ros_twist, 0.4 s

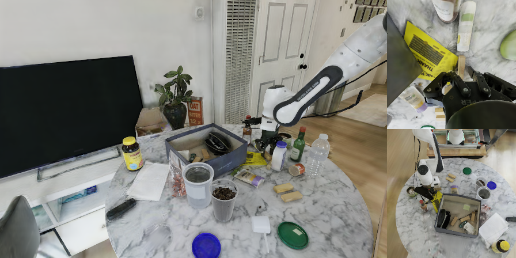R 579 -228 20, -1 0 -100, -51 -86 0, 44. Camera 247 571 577, 66 -60 -45, -69 -72 -5

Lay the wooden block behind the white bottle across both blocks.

twist: {linear: {x: 0.001, y: -0.001, z: -0.001}, angular: {x: 0.01, y: -0.01, z: 0.00}}
gripper: {position: 0.000}
